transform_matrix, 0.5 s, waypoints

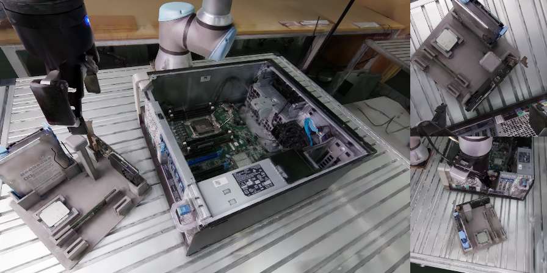R 423 -304 237, -2 2 -100, -95 31 3, 90. Camera 721 -273 495, -55 38 -74, 42 90 15
matrix: -0.312 -0.950 -0.023 0.423 -0.950 0.312 0.024 -0.304 -0.016 0.029 -0.999 0.237; gripper: 0.090

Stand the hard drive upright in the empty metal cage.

matrix: 0.428 -0.904 0.000 0.401 -0.904 -0.428 0.005 -0.430 -0.005 -0.002 -1.000 0.230
